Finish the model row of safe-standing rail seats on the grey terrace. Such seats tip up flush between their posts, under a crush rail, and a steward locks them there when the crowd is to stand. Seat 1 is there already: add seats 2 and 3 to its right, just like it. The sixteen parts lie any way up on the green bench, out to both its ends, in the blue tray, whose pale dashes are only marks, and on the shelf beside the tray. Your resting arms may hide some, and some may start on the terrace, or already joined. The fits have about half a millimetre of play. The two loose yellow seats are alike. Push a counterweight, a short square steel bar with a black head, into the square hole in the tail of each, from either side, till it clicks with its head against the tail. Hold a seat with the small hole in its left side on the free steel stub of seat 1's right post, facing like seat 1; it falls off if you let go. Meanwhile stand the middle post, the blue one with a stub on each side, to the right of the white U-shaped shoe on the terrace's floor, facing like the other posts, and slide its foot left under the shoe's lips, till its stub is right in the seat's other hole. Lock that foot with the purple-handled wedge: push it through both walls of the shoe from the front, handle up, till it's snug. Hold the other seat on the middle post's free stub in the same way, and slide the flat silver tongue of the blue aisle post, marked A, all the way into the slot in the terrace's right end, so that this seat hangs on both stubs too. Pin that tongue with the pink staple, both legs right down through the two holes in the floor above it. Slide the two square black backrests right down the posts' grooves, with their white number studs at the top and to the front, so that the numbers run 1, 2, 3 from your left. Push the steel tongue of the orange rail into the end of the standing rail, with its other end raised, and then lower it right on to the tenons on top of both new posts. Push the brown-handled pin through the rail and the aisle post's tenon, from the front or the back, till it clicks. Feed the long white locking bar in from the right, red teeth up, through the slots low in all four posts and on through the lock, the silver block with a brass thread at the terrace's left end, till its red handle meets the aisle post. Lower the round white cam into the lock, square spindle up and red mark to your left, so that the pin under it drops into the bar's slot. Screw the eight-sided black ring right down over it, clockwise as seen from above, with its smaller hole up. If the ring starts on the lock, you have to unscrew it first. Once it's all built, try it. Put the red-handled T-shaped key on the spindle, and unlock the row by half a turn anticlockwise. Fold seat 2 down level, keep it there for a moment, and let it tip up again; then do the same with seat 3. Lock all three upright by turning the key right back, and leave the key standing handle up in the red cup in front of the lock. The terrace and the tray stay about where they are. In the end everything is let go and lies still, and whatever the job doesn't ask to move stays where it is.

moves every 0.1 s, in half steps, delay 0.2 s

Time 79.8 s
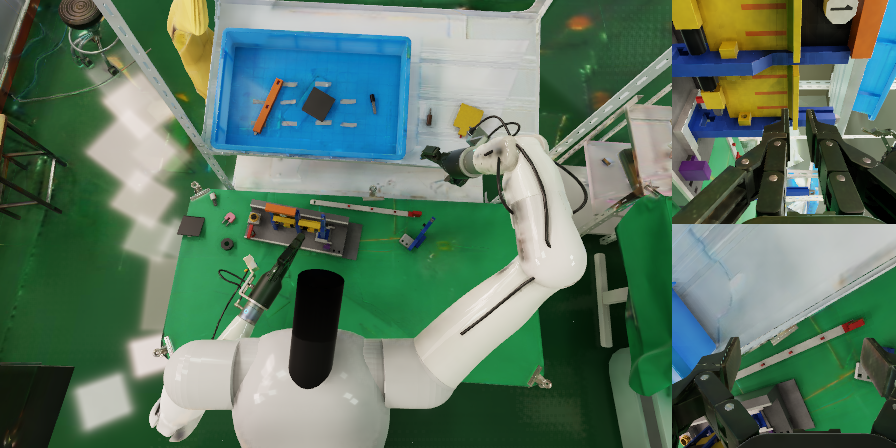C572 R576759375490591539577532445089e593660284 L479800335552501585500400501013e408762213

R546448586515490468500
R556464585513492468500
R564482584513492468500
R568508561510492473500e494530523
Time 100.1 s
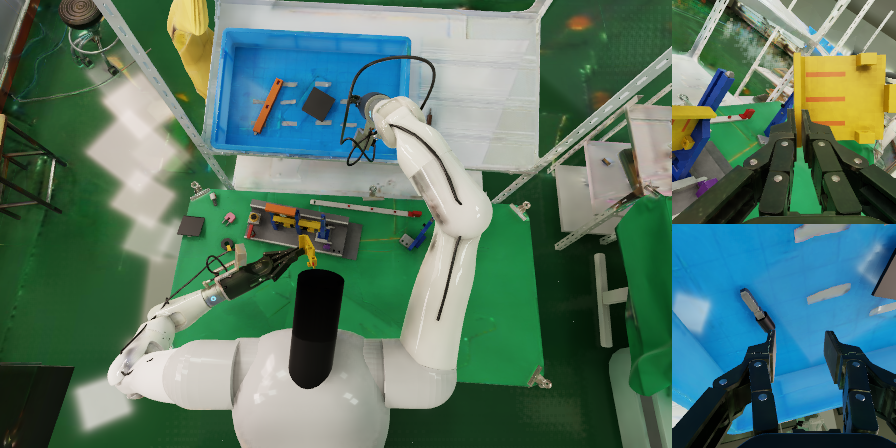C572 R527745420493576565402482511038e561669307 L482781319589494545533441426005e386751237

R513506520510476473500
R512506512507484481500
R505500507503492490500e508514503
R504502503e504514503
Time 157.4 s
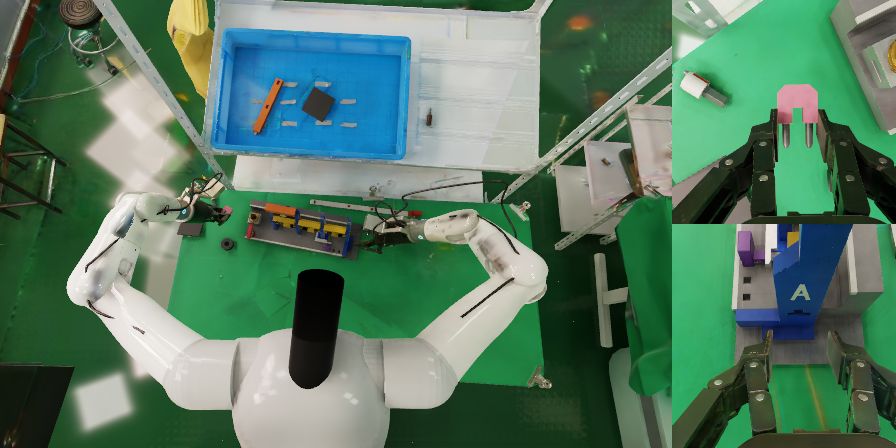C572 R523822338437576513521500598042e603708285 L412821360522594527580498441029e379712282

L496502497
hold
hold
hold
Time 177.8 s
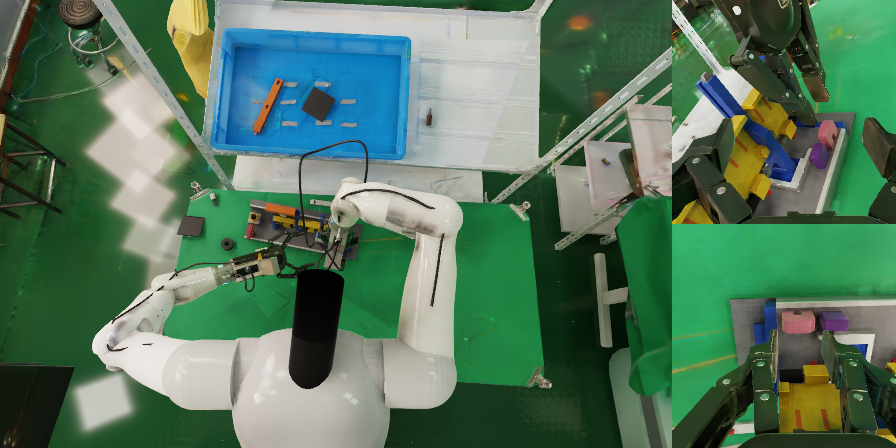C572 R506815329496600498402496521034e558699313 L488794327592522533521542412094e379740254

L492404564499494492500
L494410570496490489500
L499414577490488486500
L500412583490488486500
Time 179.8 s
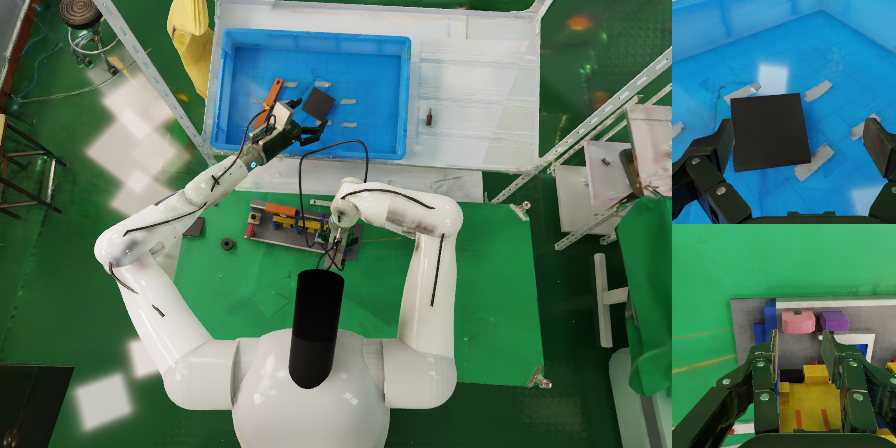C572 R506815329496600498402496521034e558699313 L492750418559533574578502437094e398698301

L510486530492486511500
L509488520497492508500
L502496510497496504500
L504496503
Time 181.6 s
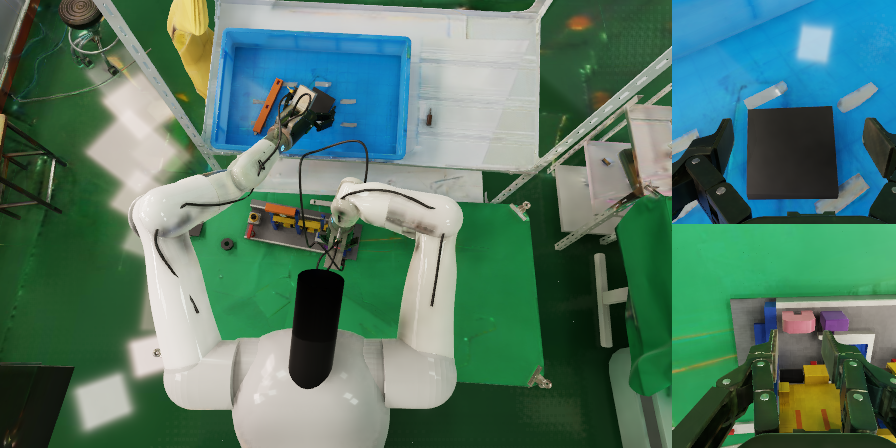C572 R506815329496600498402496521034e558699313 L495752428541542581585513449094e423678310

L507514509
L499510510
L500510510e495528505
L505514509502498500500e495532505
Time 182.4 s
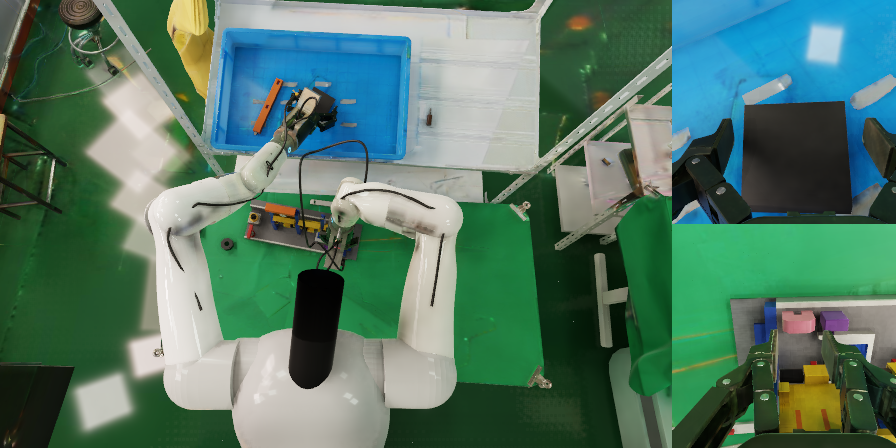C572 R506815329496600498402496521034e558699313 L496759432539542582586515452094e425686313

L504504501
hold
hold
hold
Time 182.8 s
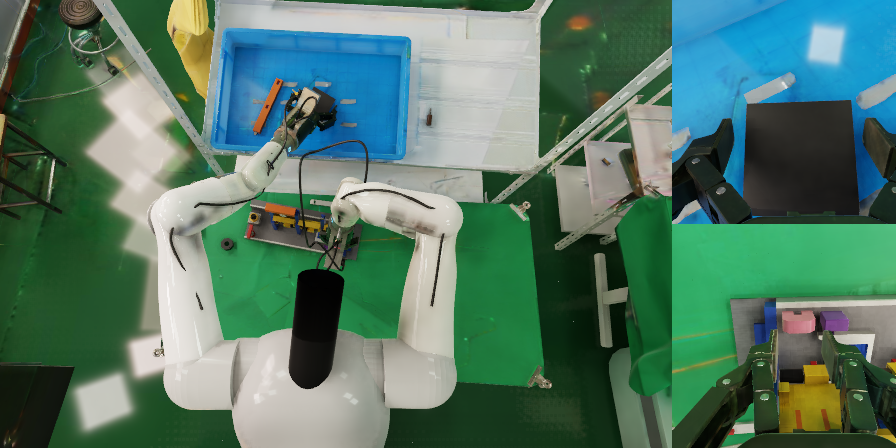C572 R506815329496600498402496521034e558699313 L496760432539542582586515452094e426687313

L500500502502500500460
L500500500502500500460
L498500502500500500460
L496502501500500500460
L496502499500500500460
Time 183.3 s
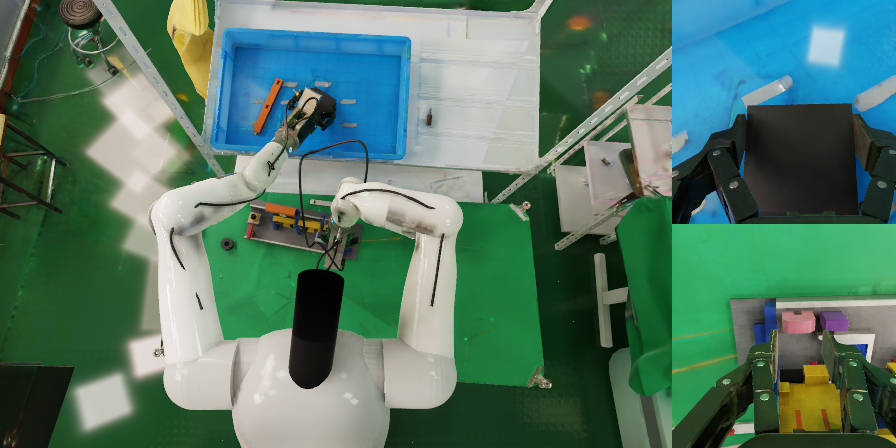C572 R506815329496600498402496521034e558699313 L497760432539541582586516451077e426688313

L496502499500500500460
hold
hold
L500496498
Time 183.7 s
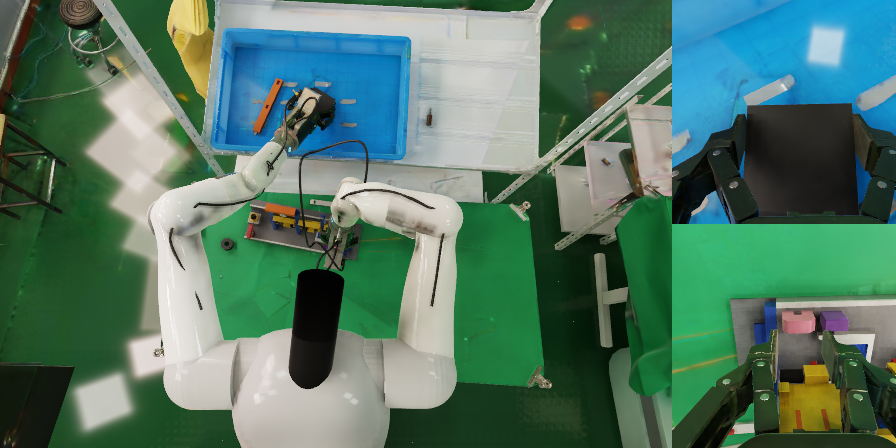C572 R506815329496600498402496521034e558699313 L497760432539541582586516451077e425686313

L500490498
L501466494
L499442492
L499430494
L499434492
L501460494
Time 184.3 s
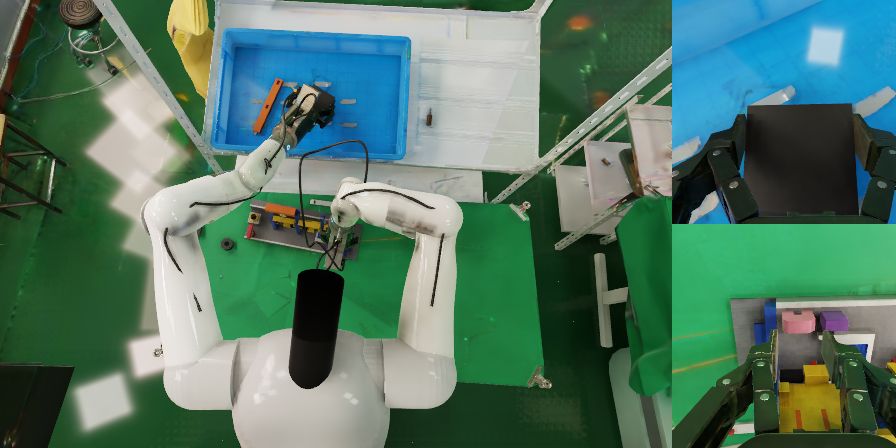C572 R506815329496600498402496521034e558699313 L496753431539541582586516451077e425681312

L504482499e496496497
L504498499e496506501
L502496500
L500496502
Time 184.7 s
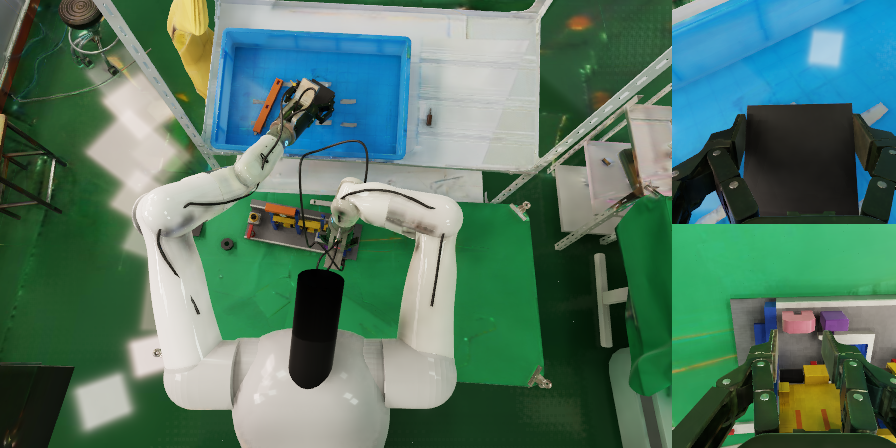C572 R506815329496600498402496521034e558699313 L496747430539541582585517451077e425676310

L500496502
L500496500
hold
hold
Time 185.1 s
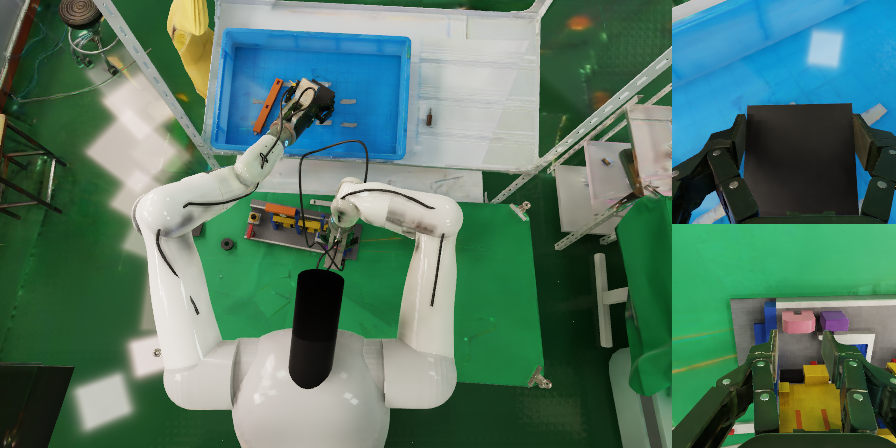C572 R506815329496600498402496521034e558699313 L496747430539541582586516451077e424676310

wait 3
R479480493495500507500
R455460487492500513500
R459462488489510523500
R472474486486516528500
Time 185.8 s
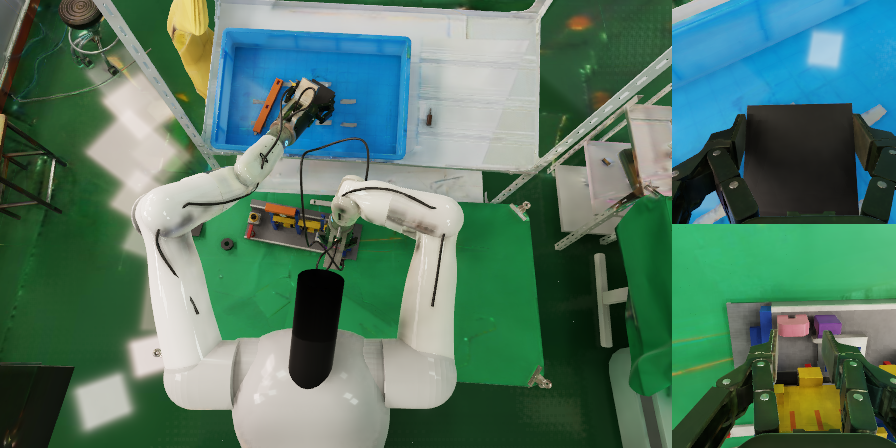C572 R502811327491599495403492522034e561699312 L496747430539541582586516451077e424676310

R486480484483522530500
R480478483483522532500
R482478485483522532500
R482476485483522532500
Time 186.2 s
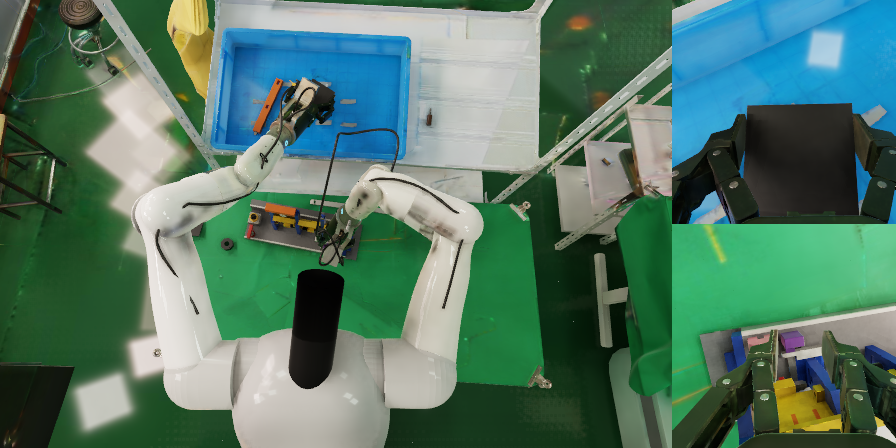C572 R497806324469594487410475535034e572702308 L496747430539541582586516451077e424676310

R484474485483522532500
R486472486483524532500
R486470488485524532500
R487470490485524532500
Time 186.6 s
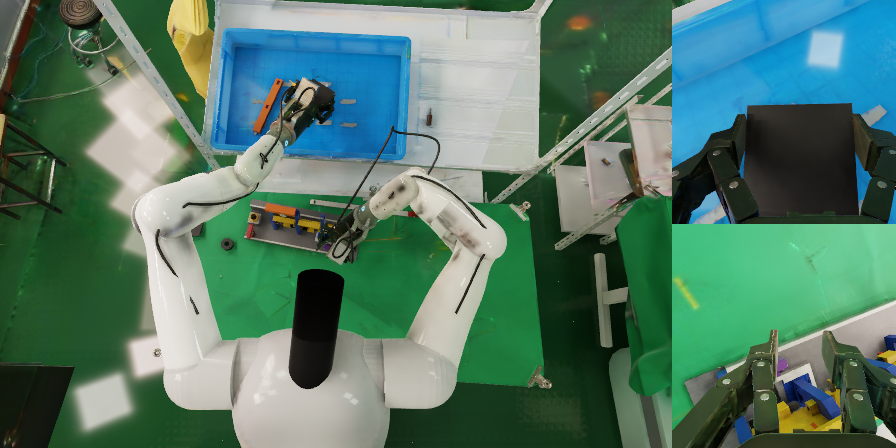C572 R494801321446583483424461552034e585709300 L496747430539541582586516451077e424676310

R489470494485524530500
R490470497485524530500
R492470499487524530500
R496472499487526530500
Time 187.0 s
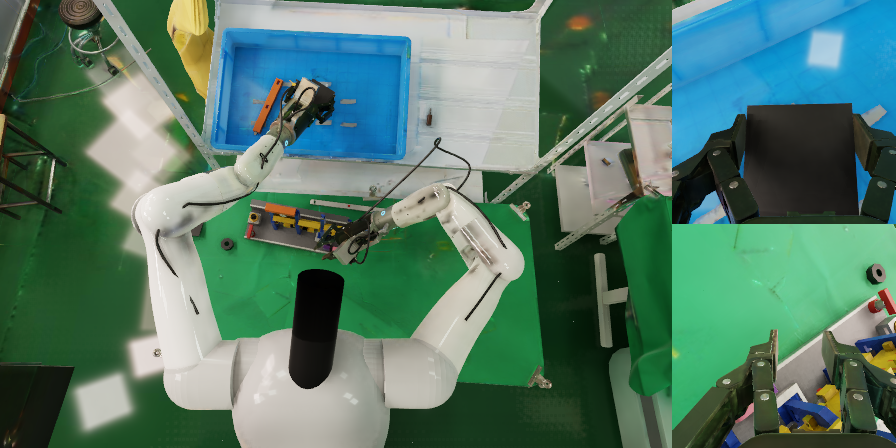C572 R491796319429569485441453565034e594716291 L496747430539541582586516451077e424676310

R496470501487526530500
R498472502485526530500
R499472504485526530500
R499474504487526530500
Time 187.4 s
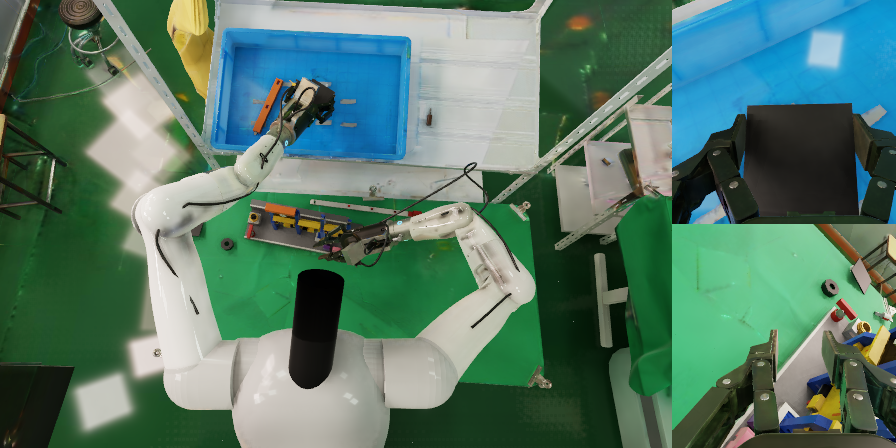C572 R490789319412548495467449579034e601725278 L496747430539541582586516451077e424676310

R501476504488526528500
R501478504486526528500
R503476505485526530500
R504476503485526530500
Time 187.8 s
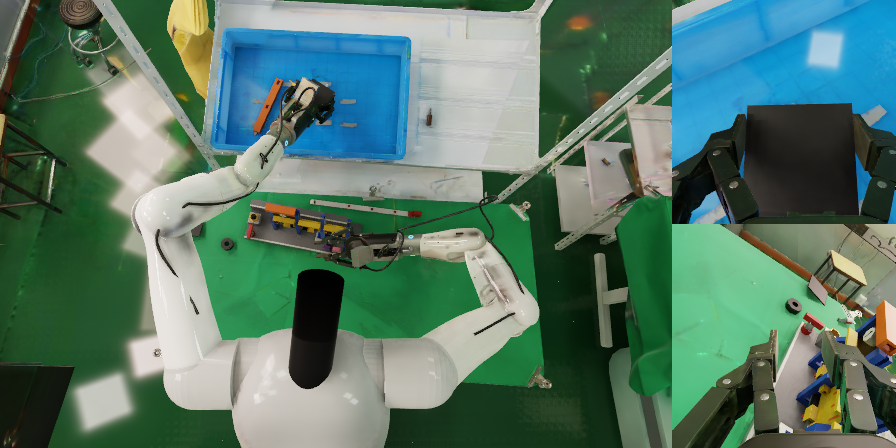C572 R490784319405531506490451587034e604731267 L496747430539541582586516451077e424676310

R506476501488526528500
R506476501488526528500
R508476499488524526500
R506478499490520523500
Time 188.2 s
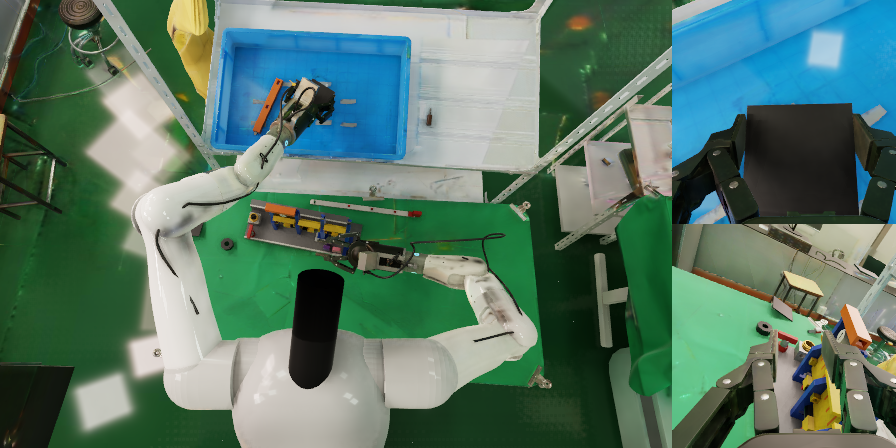C572 R492779320404510525519461590034e604739253 L496747430539541582586516451077e424676310

R504482501493514517500
R502486500494510511500
R502492502497506506500
hold
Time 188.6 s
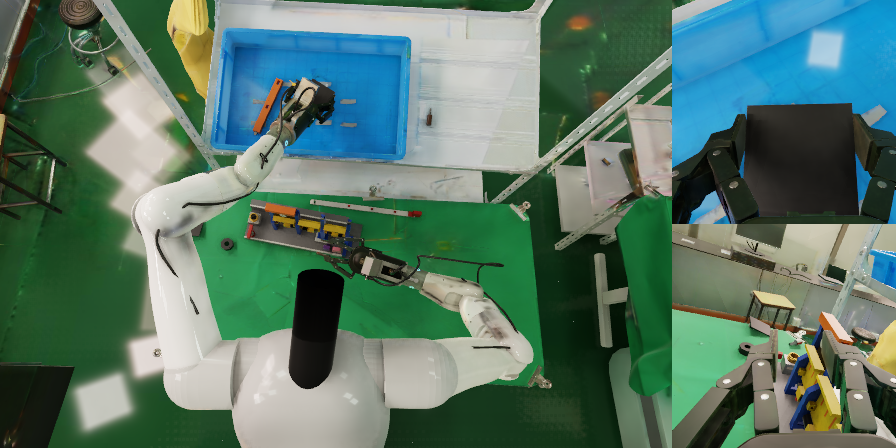C572 R493776320406500534532468589034e603743245 L496747430539541582586516451077e424676310

hold
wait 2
R516500515477496503500 L505486466495514503490
R532502529457494504500 L510472433491528505490
R543500537453494501500 L504460418491534503490
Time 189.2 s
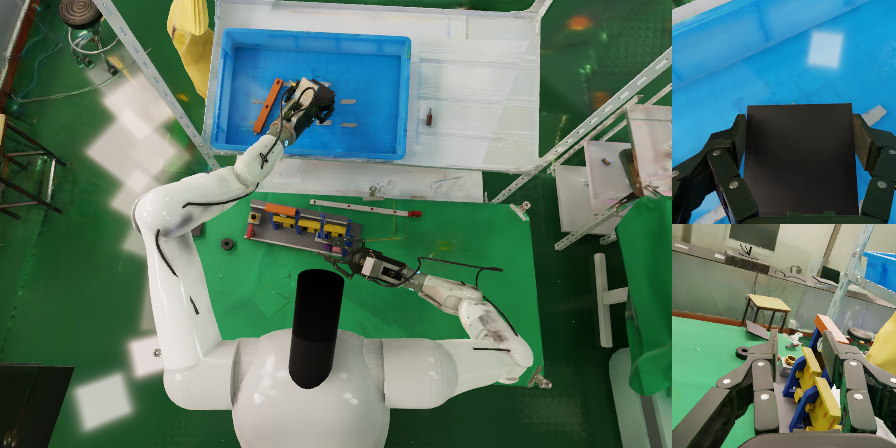C572 R494775320406500535534477591034e604741246 L497746427542542580584516447077e421674308

R540500530451494501500 L504464410493536503490
R538500528451496501500 L502474407496536501490
R538498528452496499500 L501482411498536500490
R537498524452496497500 L501490411498538498490
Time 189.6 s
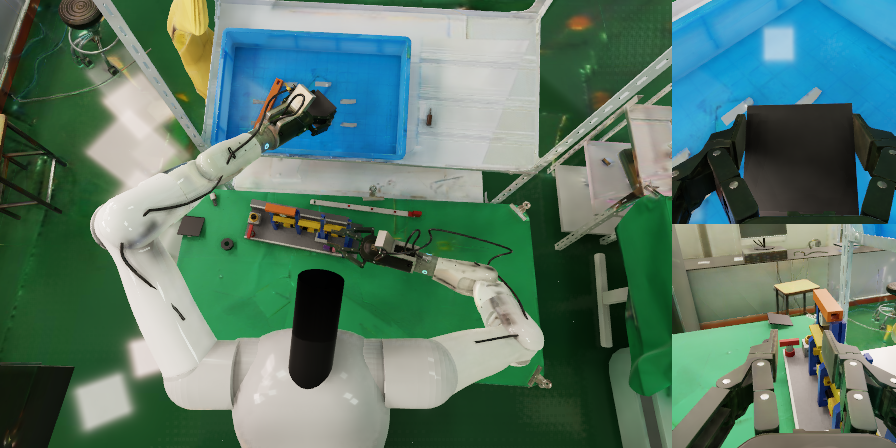C572 R502775328405510530531513594034e607733255 L499738409560547565567515428077e409668301

R537494526454498497500 L502490409501536496490
R535494521452502497500 L506508404503534492490
R534492519452502495500 L513518399505536491490
R534490517453504493500 L513528399510532489490
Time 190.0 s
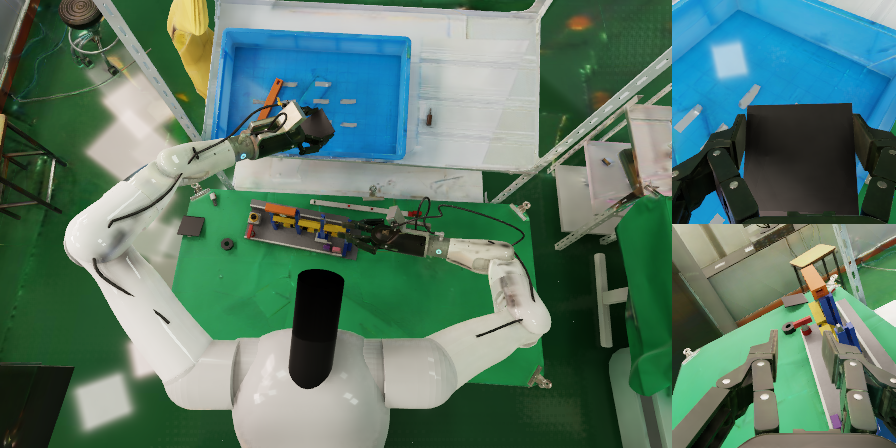C572 R508775332405520524530543585034e608726264 L500736393574545550549515414077e398672296

R530490519453506493500 L515524401514530486490
R528488514453506493500 L515524401514528486490
R526488512455506491500 L512520407516526488490
R525486510455508491500 L513520401516528488490
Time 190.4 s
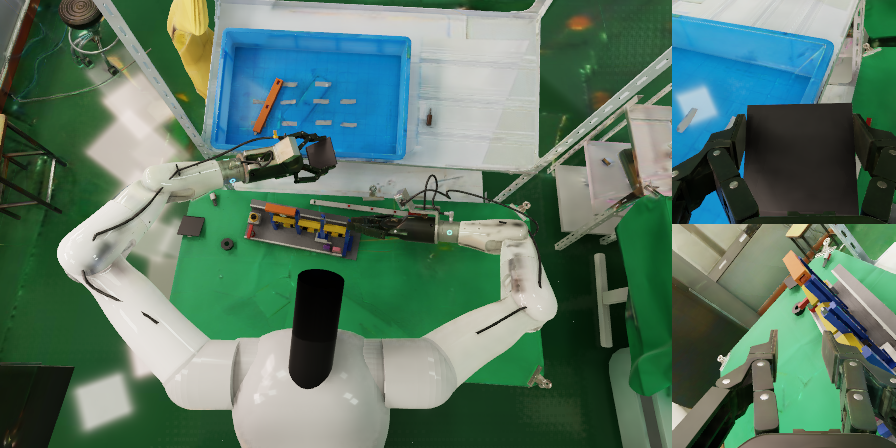C572 R516773337407532518536573558034e608717272 L504740370589533533527523406077e387689292

R523486510455508489500 L514524393512530488490e488572486
R519486507461508490500 L512524409510526489490e495564491
R513486506469506491500 L507522426509522491490
R512494502477504492500 L504516448507516493490
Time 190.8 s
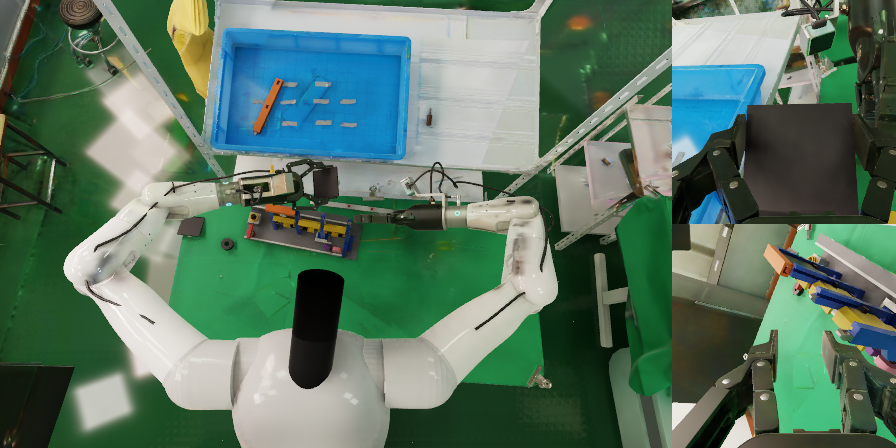C572 R520770339410542512544584532034e606710279 L506743353595523519512532406077e383701289

R506494501484504496500 L506512460503512496490
R504498499492502497500 L507504479500506498490
L505502491
L503502496
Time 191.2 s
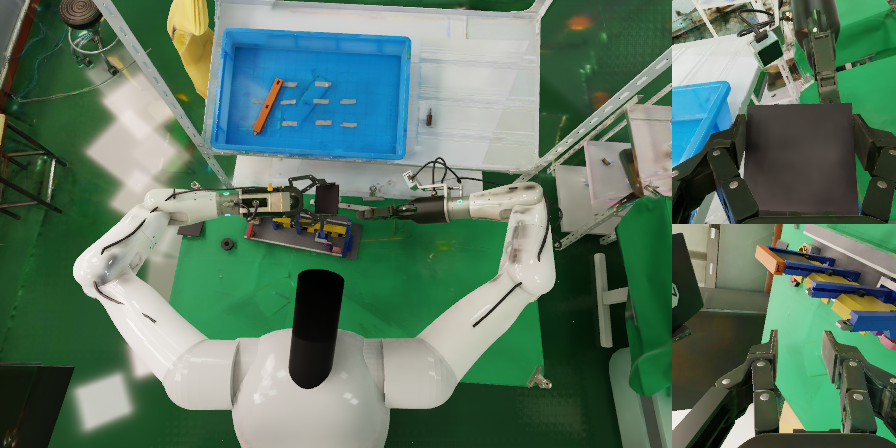C572 R522768339412547509548586517034e603706284 L507746344598519511504536407077e383707289

hold
L503502496
L503502496
hold
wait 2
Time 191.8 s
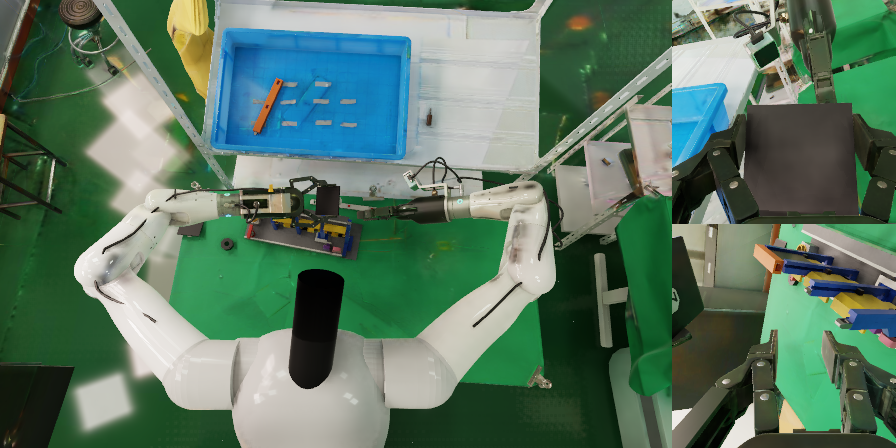C572 R522768339412548509548586517034e603704285 L507746343598519510503536407077e383707289

hold
R486476498500492490500 L492514499502502502490
R474452498501482482500 L486528498503504505490
R467440503505480481500 L484534498503504507490
R474456496503484480500 L488530496501504506490
R481464495502488484500 L490526499501504504490
R481472495501494492500 L496522489501506504490
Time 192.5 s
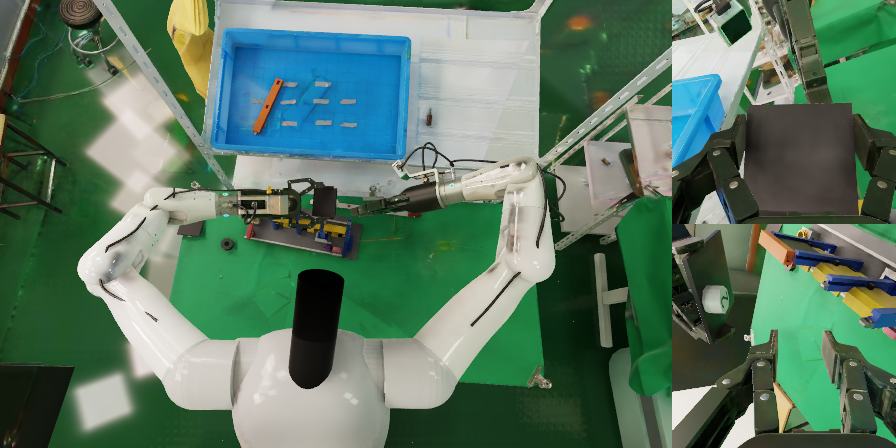C572 R518760339418558500556580522034e599696291 L505750343597521509500538407077e385708290

R482482495 L501520482501508504490
R486488498e503476494 L503516480501508504490
R492492501e501478496 L501512490
R492490501 L501510492500504502490
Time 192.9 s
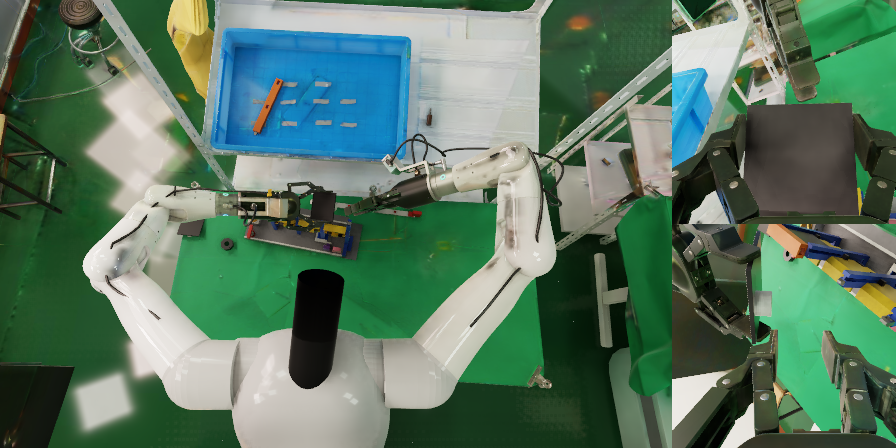C572 R514755338422562497560576525034e596689292 L504754340597524504495539408077e386709292

R492490499 L500510490
R490486499 L502512486502506502490
R490488499 L500514488502506502490
R488488498 L502514488500506502490
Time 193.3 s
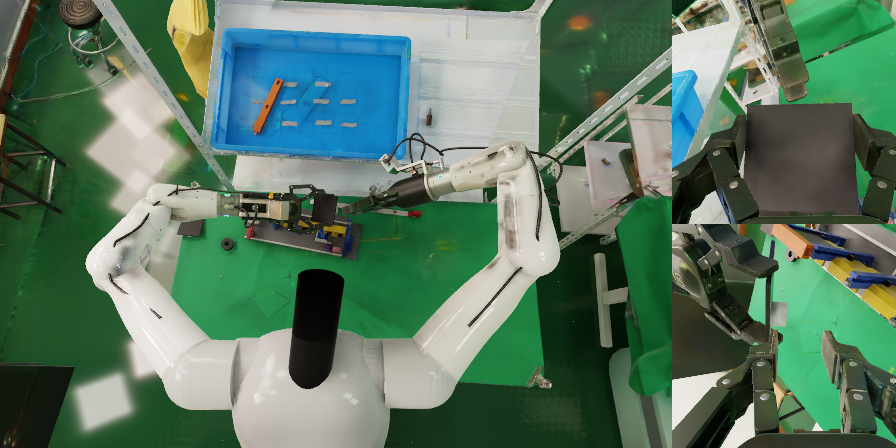C572 R512753337422562497560576525034e597686292 L505755339597524502492539408077e387709293

R494492501 L501510490
R498496502 L501506496
Re498490500 L498504500
Re498490500 L498504500
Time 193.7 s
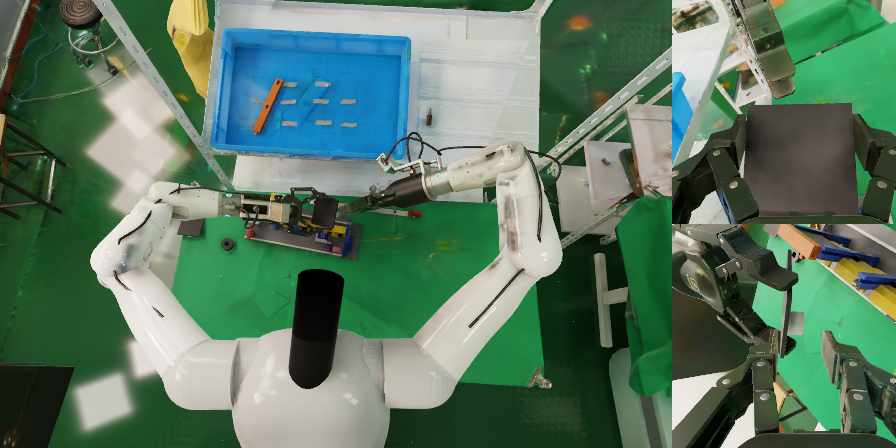C572 R511752337422562497560576525034e597685291 L505757337597525499489539409077e389710294

R500496502 L498504498
L498504498
hold
hold
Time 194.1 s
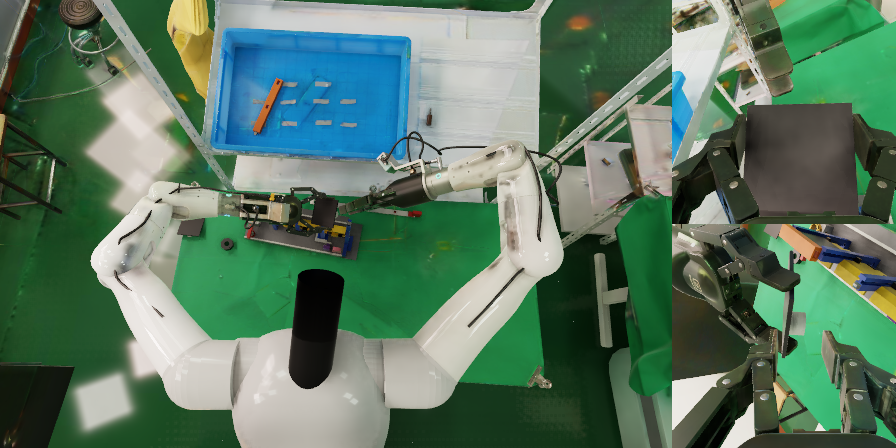C572 R510751337421562498559576525034e597684291 L505757337597525499489539409077e389710294

hold
hold
hold
hold
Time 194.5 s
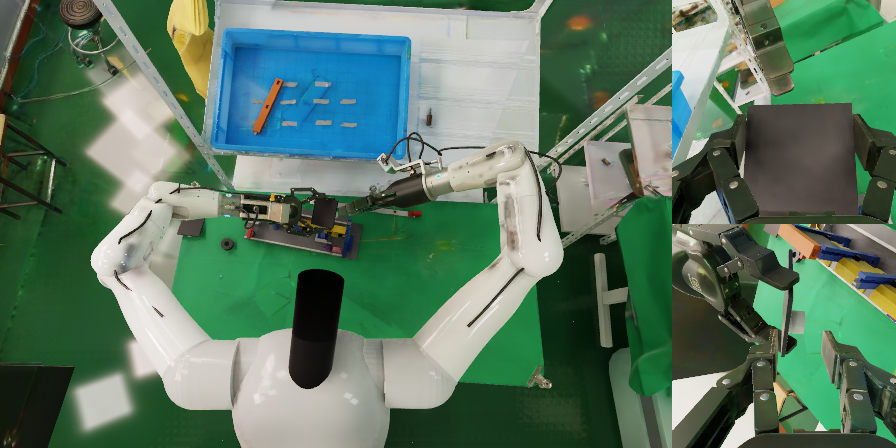C572 R511752337422562497559576525034e597684291 L505757337597525499489539409077e389710294

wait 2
R486510500
R474520500
R482516495
R486514496
R484516498
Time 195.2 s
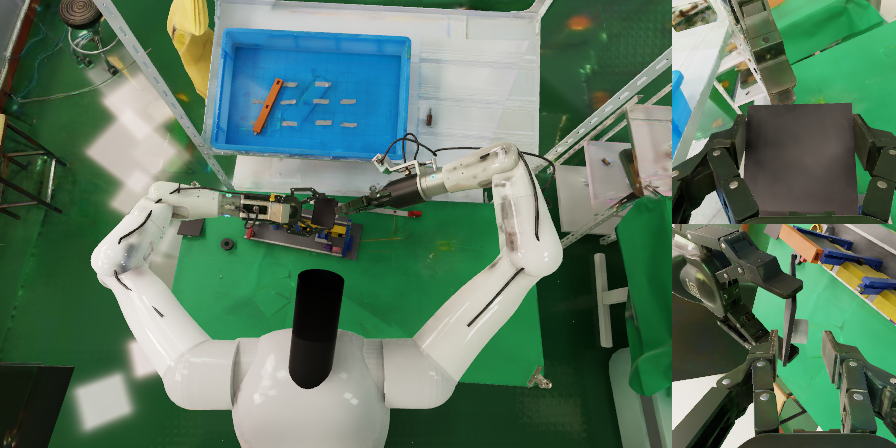C572 R507753337421562498559576525034e597685291 L505757337597525499489539409077e389710294

R484518498
R492512499
R494510497e498492502
R490512497e498492502
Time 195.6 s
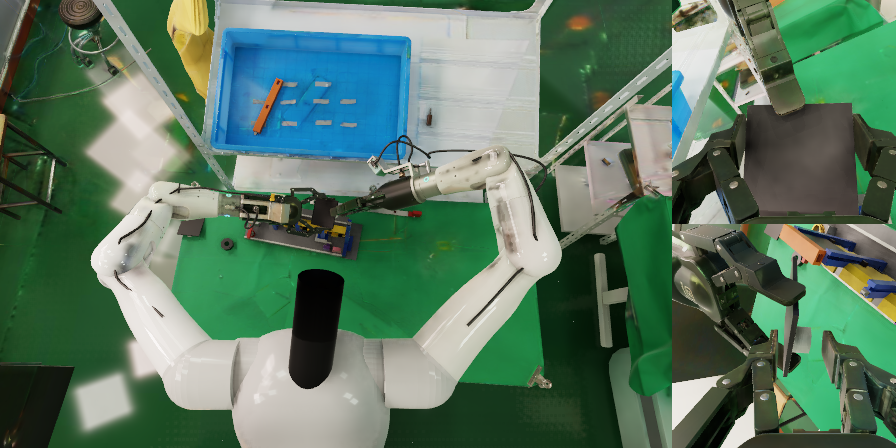C572 R504756337421562498559577525034e597685292 L505757337597525499489539409077e389710294

R486508498
R488508498
R488510498
R492510497
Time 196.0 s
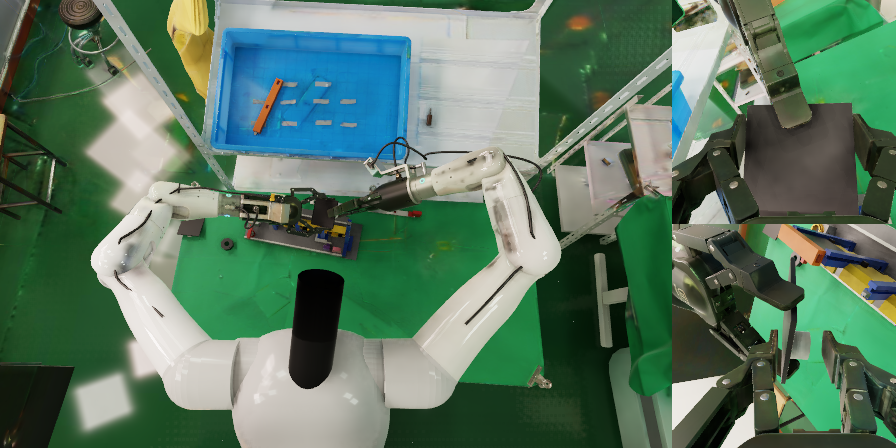C572 R502757337421562498559576525034e596685292 L505757337597525499489539409077e389710294

R497506495
R501504496
hold
hold
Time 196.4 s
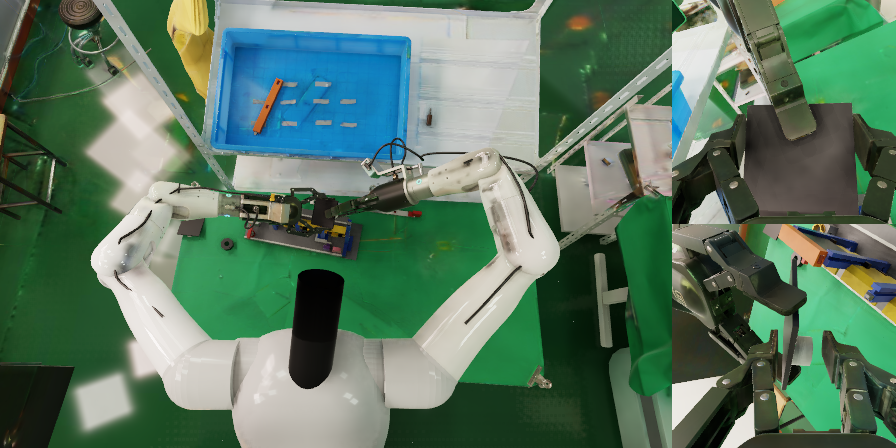C572 R501758337421562498559576525034e596685292 L505757337597525499489539409077e389710294

R502502498498500498466
R502502498498500498466
R502502500500500498478
R504504503500500498481
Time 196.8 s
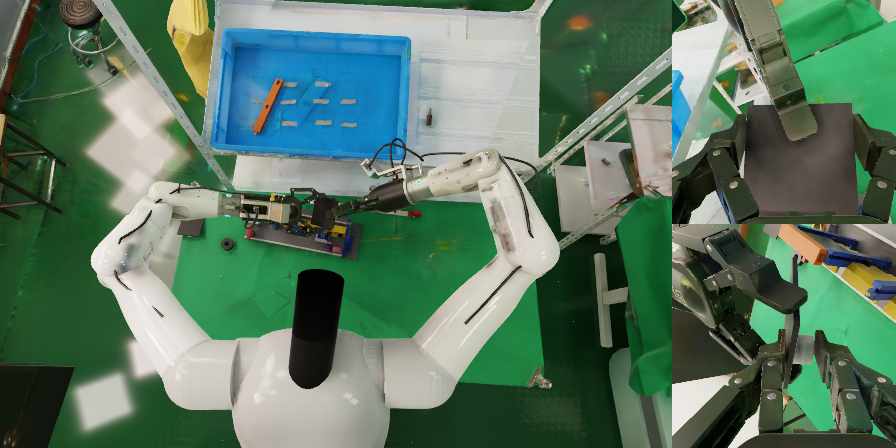C572 R501758337422562497559577525019e596685292 L505757337597525499489539409077e389710294

R504502501500500498481
R504502501500500500481
hold
hold
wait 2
